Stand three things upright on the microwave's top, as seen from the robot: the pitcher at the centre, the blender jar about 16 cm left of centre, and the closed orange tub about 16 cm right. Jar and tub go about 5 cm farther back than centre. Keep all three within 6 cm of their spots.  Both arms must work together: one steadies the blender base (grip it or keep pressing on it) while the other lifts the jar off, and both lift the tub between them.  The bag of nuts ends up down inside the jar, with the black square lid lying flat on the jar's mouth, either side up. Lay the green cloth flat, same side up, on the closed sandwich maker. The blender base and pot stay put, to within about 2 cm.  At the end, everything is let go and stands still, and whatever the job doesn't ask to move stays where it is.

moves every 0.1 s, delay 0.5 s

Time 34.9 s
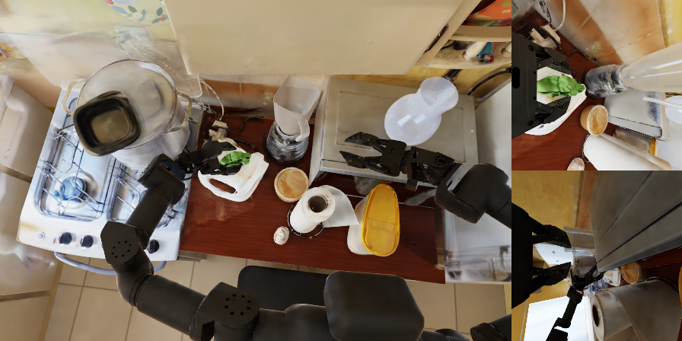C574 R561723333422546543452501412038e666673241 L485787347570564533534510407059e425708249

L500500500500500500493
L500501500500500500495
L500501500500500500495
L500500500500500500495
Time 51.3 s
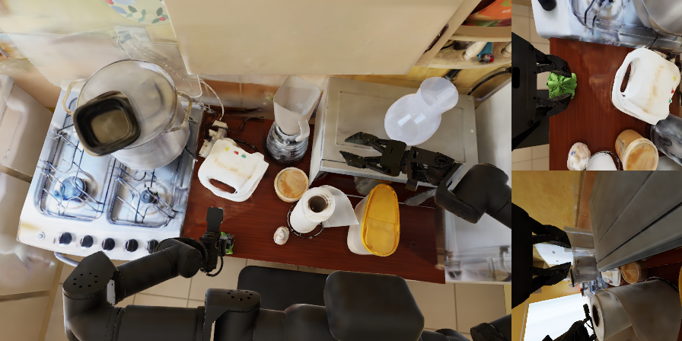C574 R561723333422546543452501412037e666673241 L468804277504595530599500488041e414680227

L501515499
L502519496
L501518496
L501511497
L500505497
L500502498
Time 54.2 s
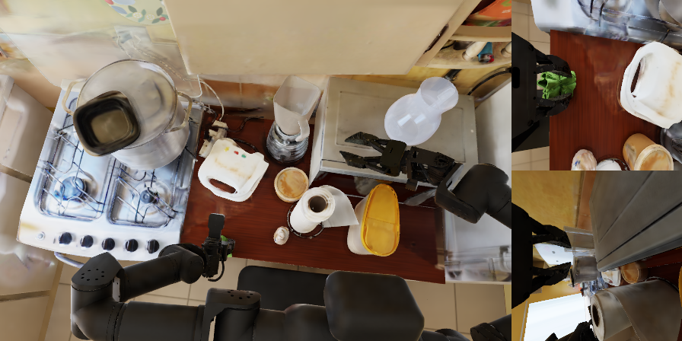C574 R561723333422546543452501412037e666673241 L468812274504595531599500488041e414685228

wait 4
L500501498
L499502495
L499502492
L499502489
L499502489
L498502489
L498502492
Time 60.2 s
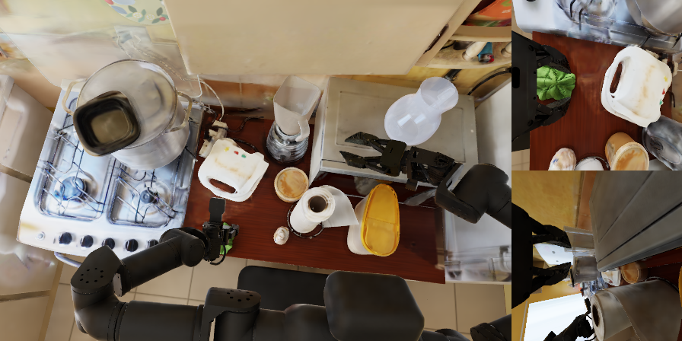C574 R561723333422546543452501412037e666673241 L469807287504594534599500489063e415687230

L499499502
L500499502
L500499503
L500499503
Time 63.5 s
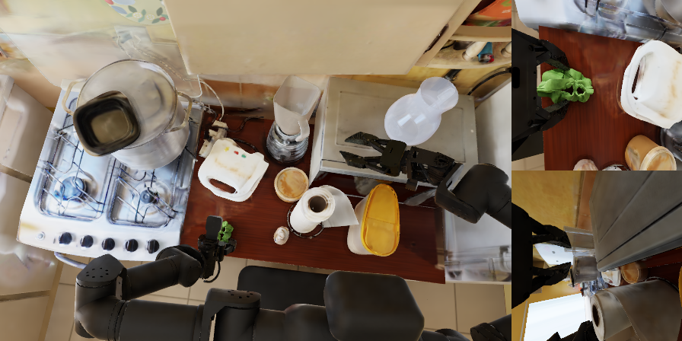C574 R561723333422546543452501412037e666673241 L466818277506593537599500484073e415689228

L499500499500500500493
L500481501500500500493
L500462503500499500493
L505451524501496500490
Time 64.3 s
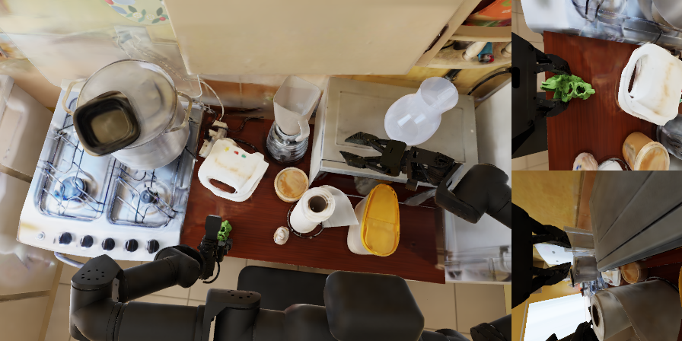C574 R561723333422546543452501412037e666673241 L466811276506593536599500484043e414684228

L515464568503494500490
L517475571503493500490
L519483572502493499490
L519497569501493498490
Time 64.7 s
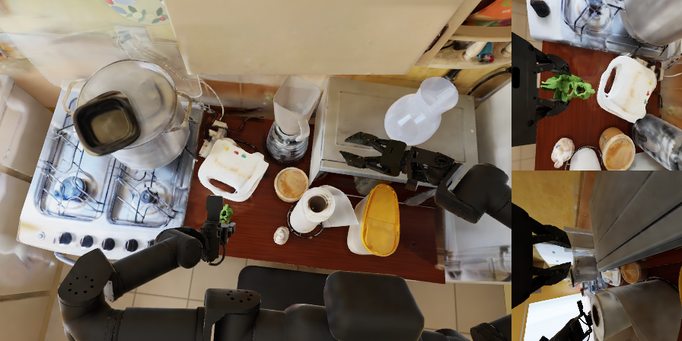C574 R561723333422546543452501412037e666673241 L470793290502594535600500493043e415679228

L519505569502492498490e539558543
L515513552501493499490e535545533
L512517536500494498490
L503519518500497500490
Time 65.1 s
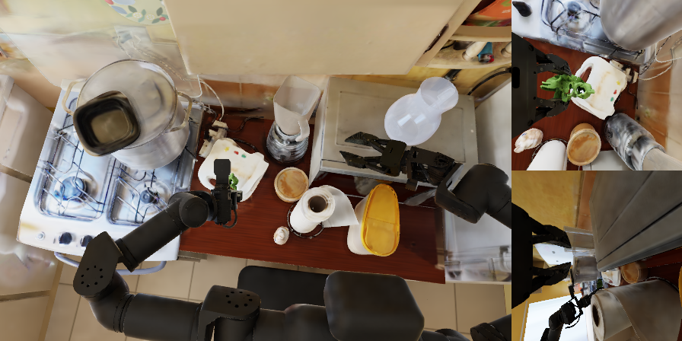C574 R561723333422546543452501412037e666673241 L476782315498593536600501502043e418696239

L501521506
L500514499
L500507498
hold
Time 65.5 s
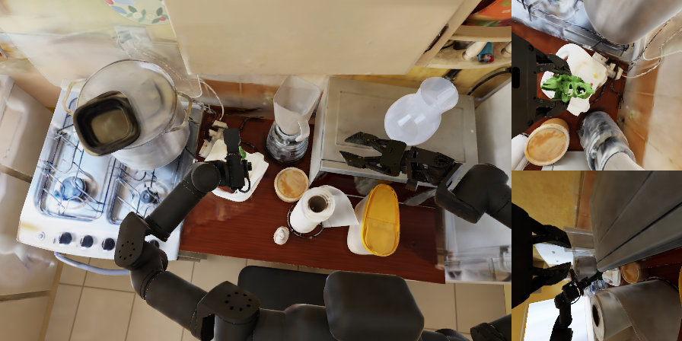C574 R561723333422546543452501412037e666673241 L482784337497593537599500510043e430715253

hold
hold
L499504499
L500507499
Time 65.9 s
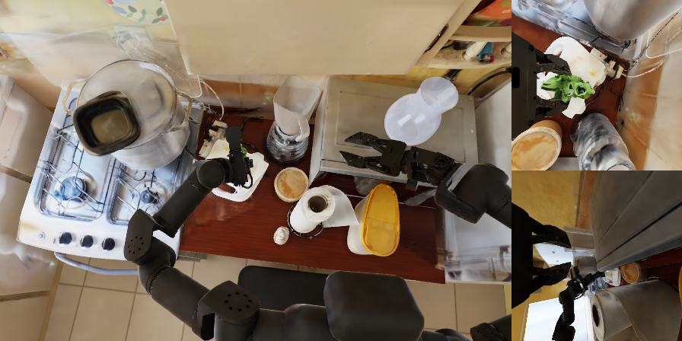C574 R561723333422546543452501412037e666673241 L483790341496593537599500512043e434718256

L500506499499499500514
L500504500499499500510
L499503501500500500522
L499504502500500500516
L499506502500500500526
L500507502500500500519
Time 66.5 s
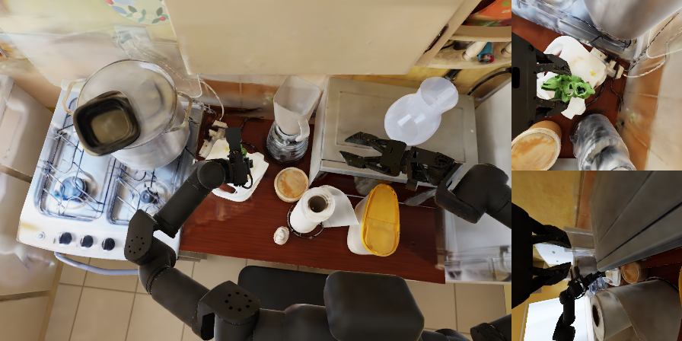C574 R561723333422546543452501412037e666673241 L483792341496593537599500513044e434719256

L499508502500500500527
L499509502500500500519
L499507501500500500513
L500506500499500500505
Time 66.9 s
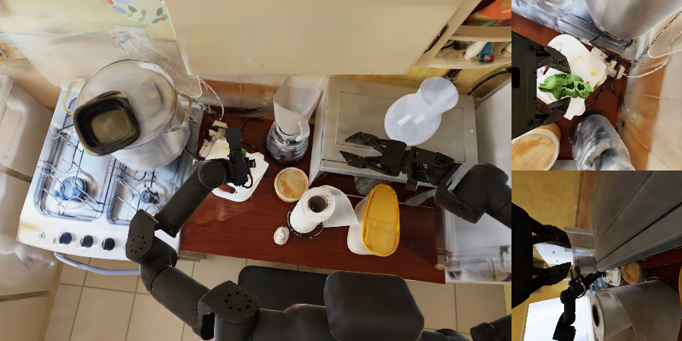C574 R561723333422546543452501412037e666673241 L483793342496593537599499513065e435719256

L500503500
hold
hold
hold
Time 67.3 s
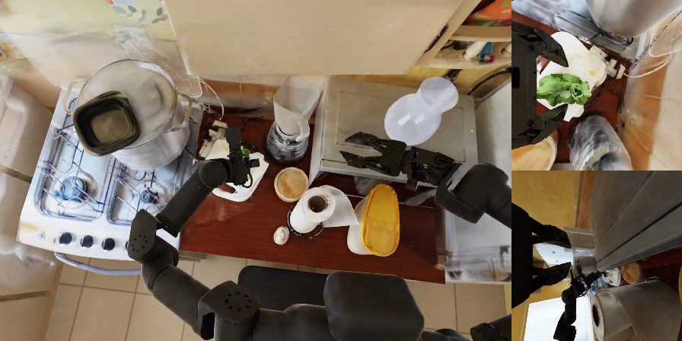C574 R561723333422546543452501412037e666673241 L483796343496593538599499513092e436720257

hold
hold
hold
hold
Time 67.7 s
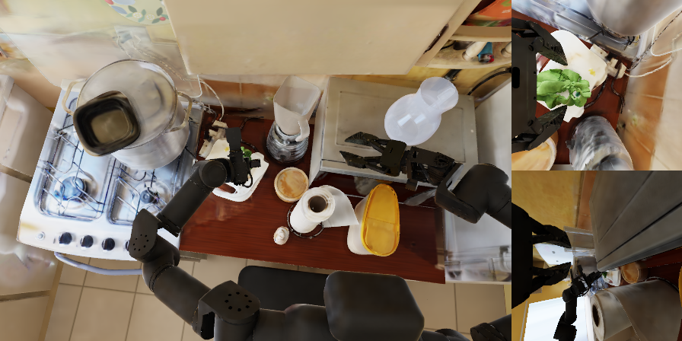C574 R561723333422546543452501412037e666673241 L483797343496593537599499513095e436721257

hold
hold
hold
hold
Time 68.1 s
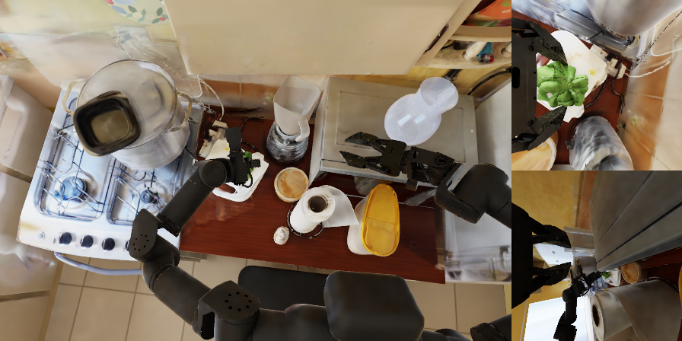C574 R561723333422546543452501412037e666673241 L483797343496593537599499513095e436721257

L500480497
L501459493501501501500
L514457476505508502494
L527469455506514502494
L536488437504516502490
L537497434503514501492
L539507431501514500490
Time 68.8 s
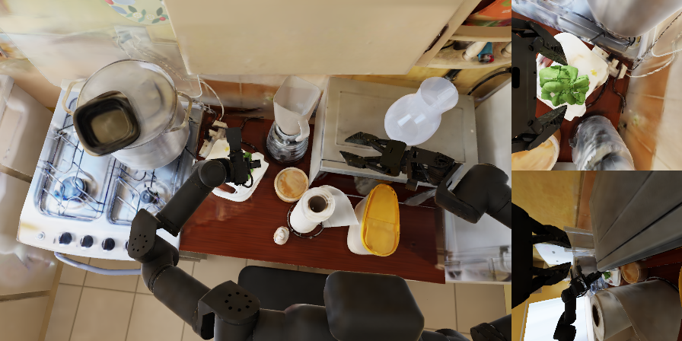C574 R561723333422546543452501412037e666673241 L483795342496593535599500513095e436720257

L538513431501514500493
L538516430500513500491
L538517429500512499493
L538514432500511497491
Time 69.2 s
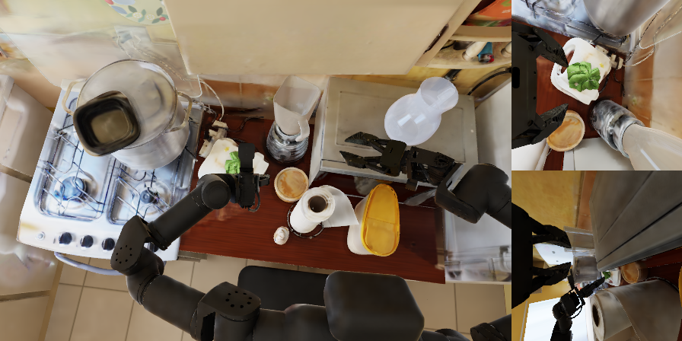C574 R561723333422546543452501412037e666673241 L494781324500590543600502496088e428715249

L537513432499510497494
L528510448498508497494e507522482
L521508461498506497500
L509503482
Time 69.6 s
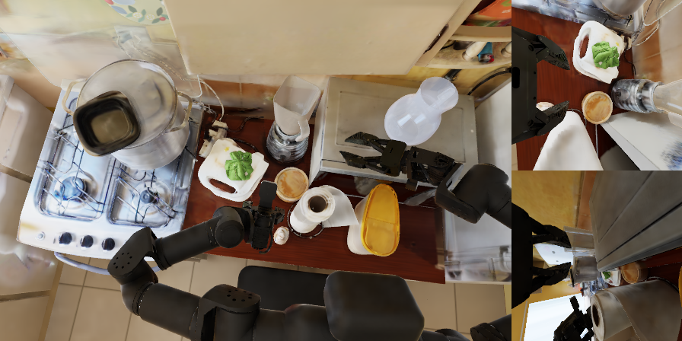C574 R561723333422546543452501412037e666673241 L508786299507589546598504479078e426717242

L504501491
hold
hold
hold
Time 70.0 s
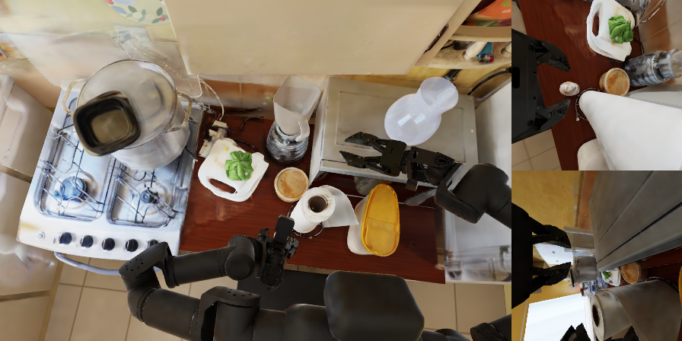C574 R561723333422546543452501412037e666673241 L521790277515588545594501466070e428725236

L500513500
L500527500499501500500
L500532502
L501528506
L503522508
L502520507
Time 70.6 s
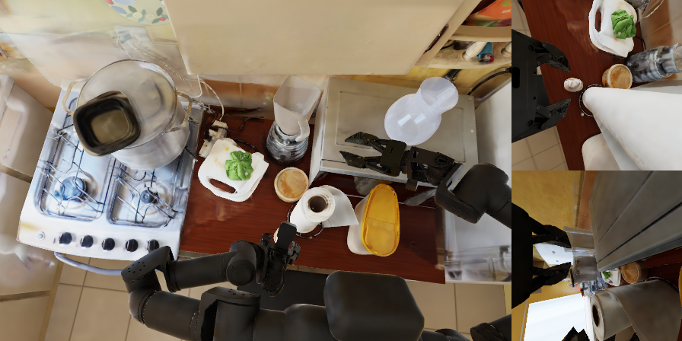C574 R561723333422546543452501412037e666673241 L522791274517588545594500465069e428727234

L502511505500500500460
L500504502500500501460
L500500501500500500460
L500500501500500500477
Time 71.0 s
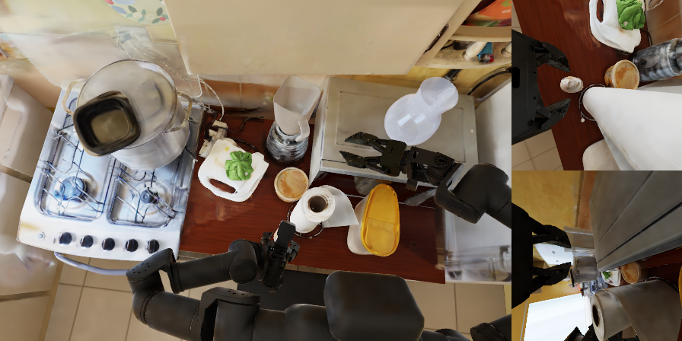C574 R561723333422546543452501412037e666673241 L523802276517588543593499464069e430729233

L499501500500500500483
L499501500500500500483
L499501500500500500483
hold
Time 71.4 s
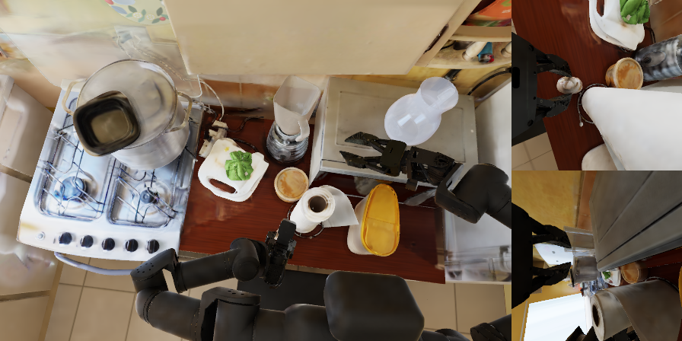C574 R561723333422546543452501412037e666673241 L524806277517588543593500464040e432731233

hold
hold
hold
hold
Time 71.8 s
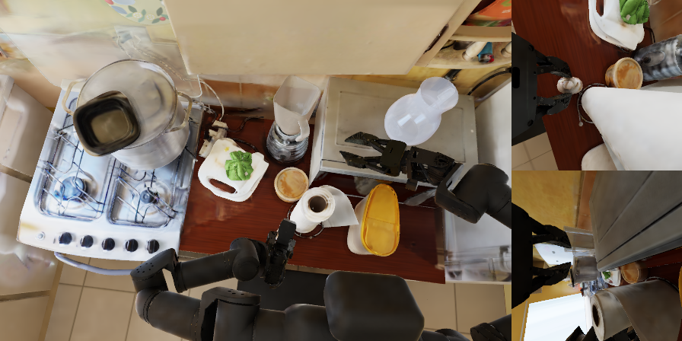C574 R561723333422546543452501412037e666673241 L524805277517588543593500464037e432731233

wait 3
L498482501500501500490
L496463501500502500490
L489444517503512497490
L480439529505520495490
L478435547508520495490
L490435552508519494490
L498432555509518491490
L501431554508516490490
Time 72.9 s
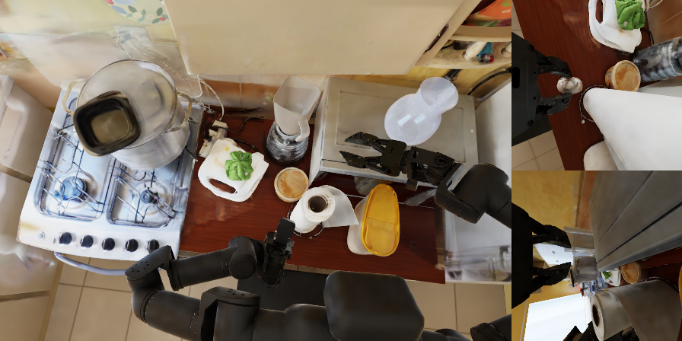C574 R561723333422546543452501412037e666673241 L522800276517590541593500463037e430728234

L504431550507516489490e500489505
L508429549507516487490
L510429545506516487490
L512429543505516486490
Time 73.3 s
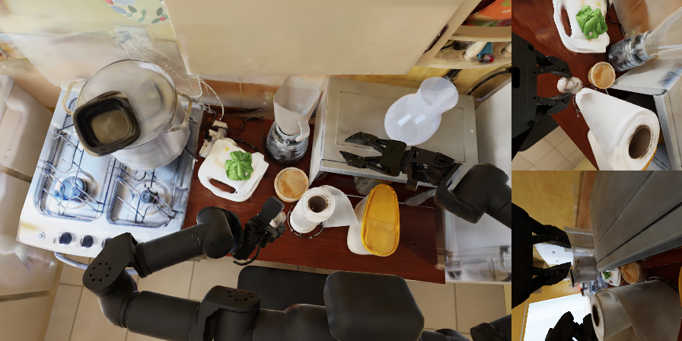C574 R561723333422546543452501412037e666673241 L517775290540585536576492435037e418700238

L515427545505515485490
L515430545505514486490
L517434548506513488490
L517438550506512489490e534499548
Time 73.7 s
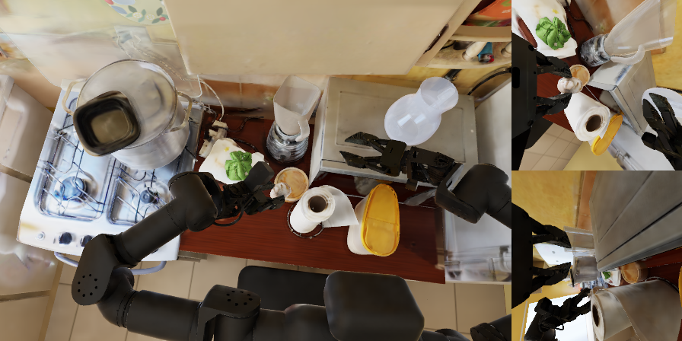C574 R561723333422546543452501412037e666673241 L518753305559576529558486420037e418694240

L519443554505511490490e539493549
L519449557505511491490
L519462562504513493490
L518473567503514495490
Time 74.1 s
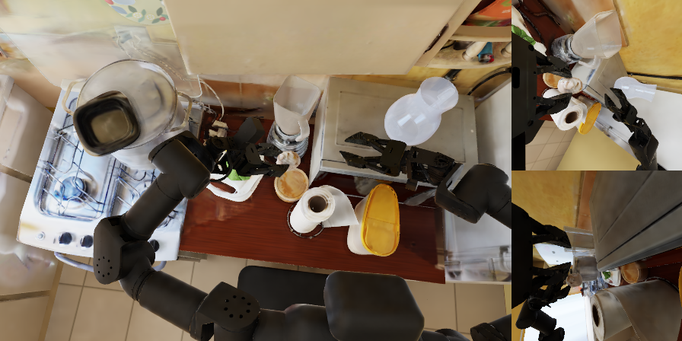C574 R561723333422546543452501412037e666673241 L522724325578561516533481408037e427701256

L515493561505506502490
L510505556509498508490e550478525
L506514533508498512490
L506518513505501513490
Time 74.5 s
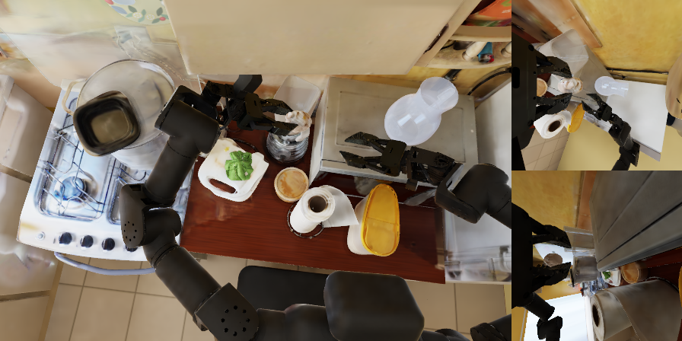C574 R561723333422546543452501412037e666673241 L528705348587549505515483402037e443698274

L505509503503502508490
L506499499
L503495499
L503495499
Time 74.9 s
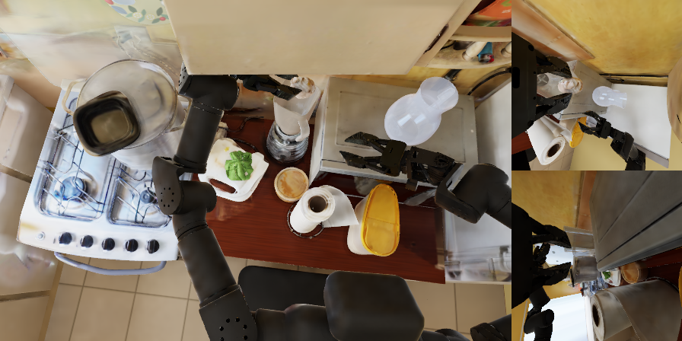C574 R561723333422546543452501412037e666673241 L531706371584554504510492401037e463689287

L503495499
L503495499
L503497499
L503498499
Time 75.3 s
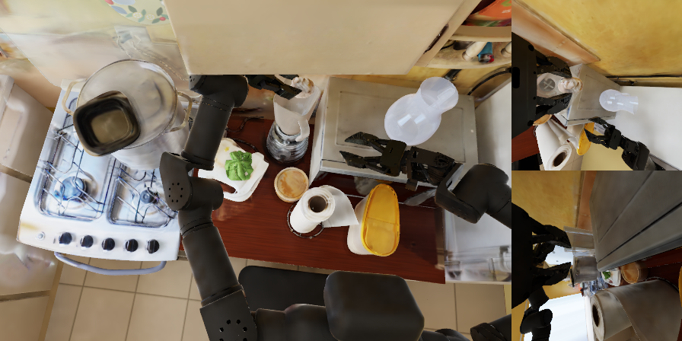C574 R561723333422546543452501412037e666673241 L532710373578562505510496401037e467687289

L502498499
hold
hold
hold
L501513500501501508490
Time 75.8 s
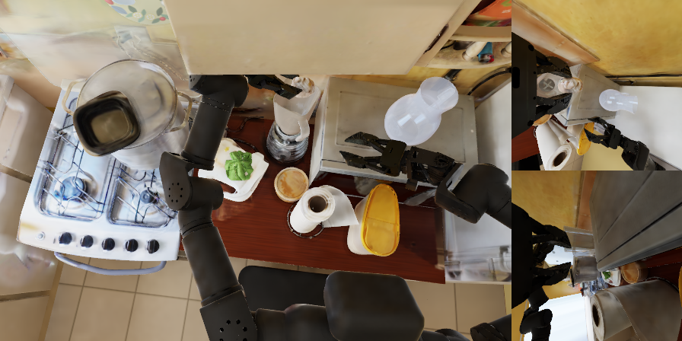C574 R561723333422546543452501412037e666673241 L532710373578562505510496401037e467687289

L501526500502502516490
L505533498501503520490
L505534498501502521490
L504531499499499522490
L503527499498496522490
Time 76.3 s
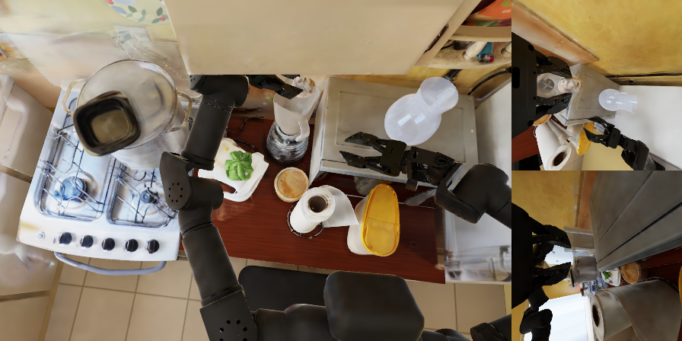C574 R561723333422546543452501412037e666673241 L532710373577563505509497400037e468687289

L502524499499494520490
L499524499499492520490
L497526500499491520490
L498526500499490519490
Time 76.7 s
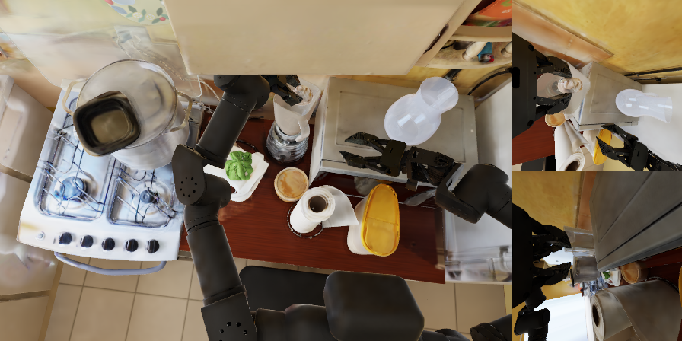C574 R561723333422546543452501412037e666673241 L533723373557582505508501400037e474685290

L495531500500493516490
L495535500500497513490
L493534500499499509490
L495529500499499507490
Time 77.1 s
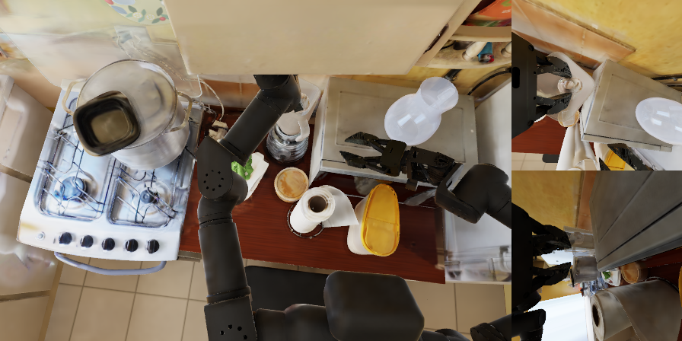C574 R561723333422546543452501412037e666673241 L534733373531595507517502401037e485682292

L495516501500499504514
L498507499500500502510
L497502500500500501508
L498502501
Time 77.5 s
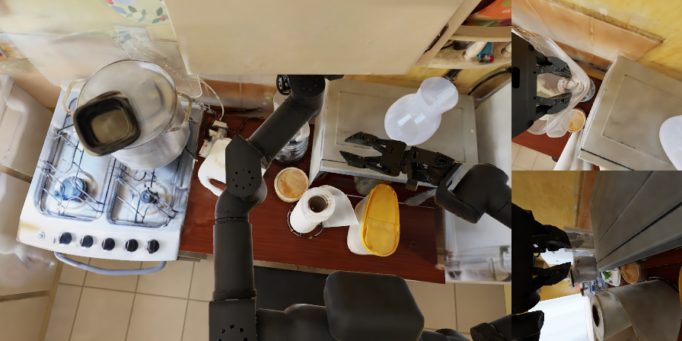C574 R561723333422546543452501412037e666673241 L533744373511599509523506403037e496684292

L499502501
L498501501
hold
hold
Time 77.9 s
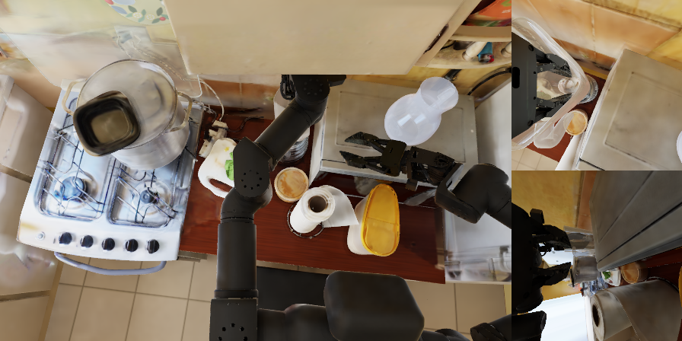C574 R561723333422546543452501412037e666673241 L532750372506599508524507403044e499686291

hold
L499497500
L499492500
L500490500
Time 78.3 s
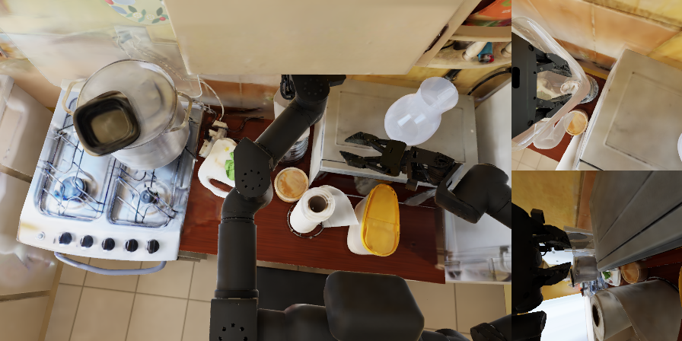C574 R561723333422546543452501412037e666673241 L532750372506600508523507403045e499686291

L500490501
L500494500500500500479
L501497500500500500479
L501499499500500500483
L501499499500500500493
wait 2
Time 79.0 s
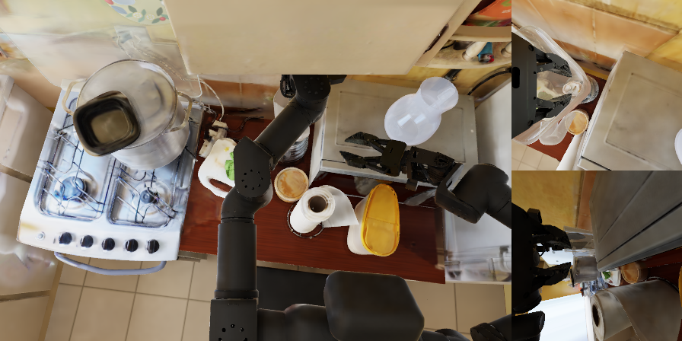C574 R561723333422546543452501412037e666673241 L532747373505599509523507403044e499685291

hold
hold
hold
hold
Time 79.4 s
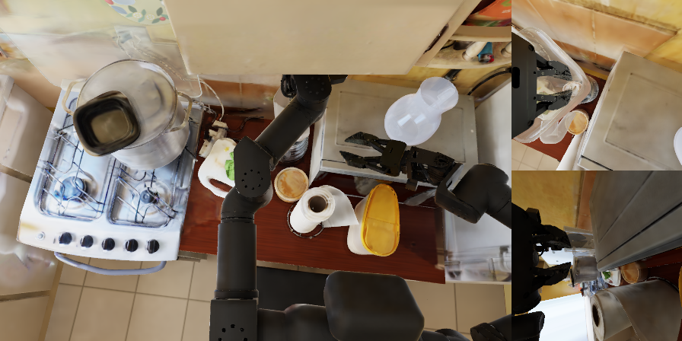C574 R561723333422546543452501412037e666673241 L532747373505599509523507403025e499685291

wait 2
R487495510498499498500 L503480500500501491500
R473491521497498495500 L506459500500503483500
R457482531497497492500 L503450503502508475500
R450480535496498491500 L505455502503515469500
R447480534497499490500 L497456503503511466500
R450485530497500489500 L494455502502506465500
R461492522497500491500e446487527 L485456498502498470500
R471495515498500494500e459494518 L473461495500492476500
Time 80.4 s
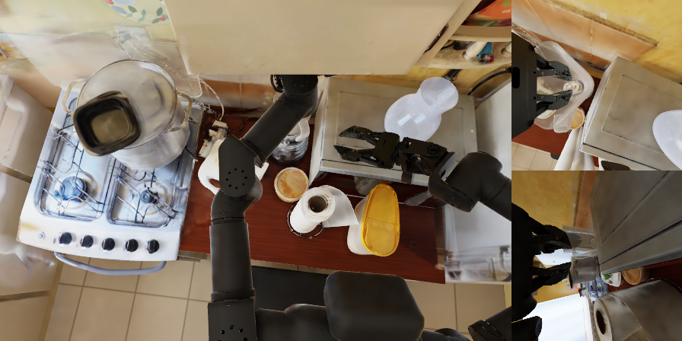C574 R557722337423549541452499412037e661671247 L533740372517598508523504403025e493682292

R486500507 L454479485501489488500
R494500501 L438496479502487498500
L446527476501486500495
L460551478500485498495
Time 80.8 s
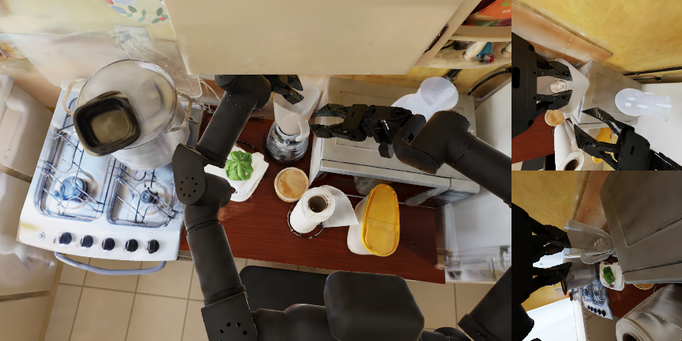C574 R538716351432564537452500412037e637660265 L533718372564576505508500400025e469685289

L479573480498486500494e471549461
L490578484499486502500e485548467
L509578486499488500500
L514577488498488500500
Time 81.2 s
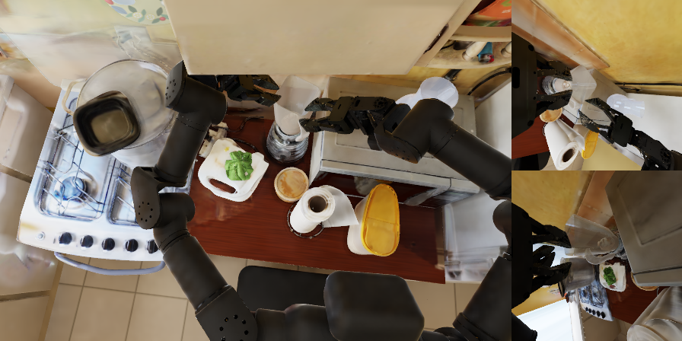C574 R532716354435567536452500412037e628658269 L516710368574566516522499403025e450691280

L521572490498489498500
L524568490499489497500e518550479
L517552492500491499500e518541482
L513538491499494499500
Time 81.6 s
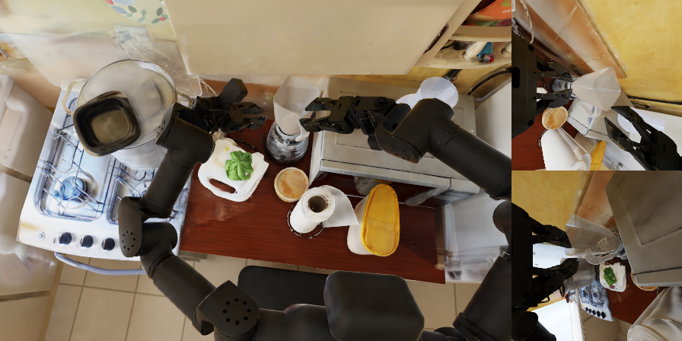C574 R532716354435567536452500412037e628658269 L506737362567565535545501411019e437709264

L504517497500496500500
L502506498
hold
hold
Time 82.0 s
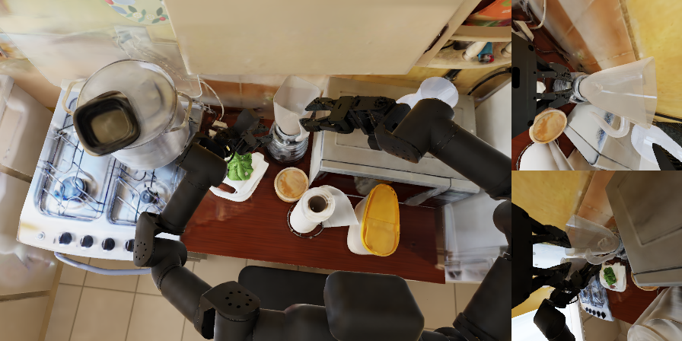C574 R532716354435567536452500412037e628658269 L512761360562564545559501419019e439725257

hold
hold
R492509506500502500500 L502501502
R484517512500504500500 L504503503
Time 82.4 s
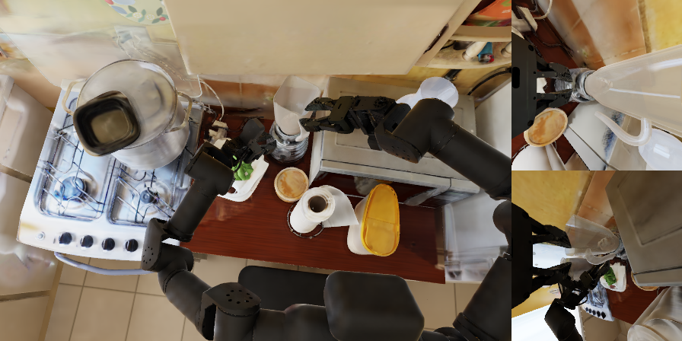C574 R532716354435567536452500412037e628658269 L515771358559565548563500423019e442732253

R479523510 L505504504
R480523509 L504504504
R483523510 L504503505
R483523509 L505503504
R484521508 L505503504
R485519507 L505504504
